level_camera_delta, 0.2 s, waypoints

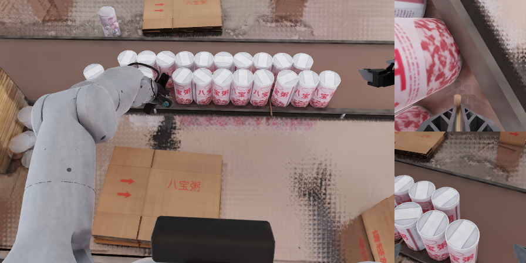R 430 577 528, -28 57 77, 94 2 33, 82. L -130 833 646, 31 81 50, -51 59 -63, 3. Camera 880, -3 86 51, 100 3 0

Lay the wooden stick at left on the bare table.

L500489503503503499497
